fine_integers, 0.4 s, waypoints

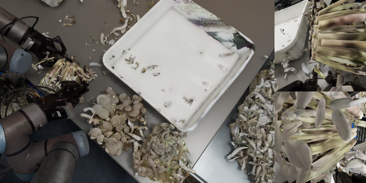R 369 239 113, 88 5 -47, 45 16 88, 21. L 389 389 64, 31 -67 -68, -93 -6 -36, 22. Camera 328 -80 808, 22 25 -94, 72 -69 -1
36924,23924,11310,13950,16833,8974,2073,38857,38891,6423,18088,-19693,11155,2167

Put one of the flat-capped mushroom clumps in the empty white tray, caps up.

36846,23077,10236,13954,16835,8962,2085,38979,40617,4615,18103,-19672,11161,2143
